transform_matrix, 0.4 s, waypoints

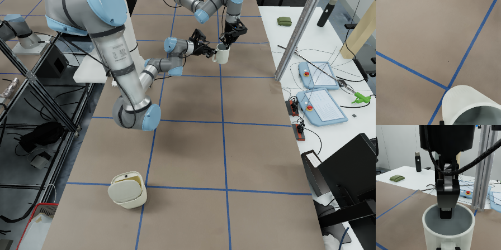R 532 -44 235, 81 42 -42, 46 -89 0, 19. L 618 2 231, 0 0 -100, -88 -47 0, 6. Camera 437 -1115 1020, -4 56 -83, 100 5 -1
right matrix: 0.374 0.460 0.805 0.532 0.193 -0.888 0.418 -0.044 0.907 -0.001 -0.421 0.235; gripper: 0.019
left matrix: 0.466 -0.885 0.005 0.618 -0.885 -0.466 0.000 0.002 0.002 -0.004 -1.000 0.231; gripper: 0.006

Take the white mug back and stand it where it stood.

right matrix: 0.374 0.461 0.805 0.532 0.193 -0.887 0.419 -0.044 0.907 -0.001 -0.421 0.235; gripper: 0.059
left matrix: 0.466 -0.885 0.004 0.617 -0.885 -0.466 0.000 0.002 0.002 -0.004 -1.000 0.231; gripper: 0.000
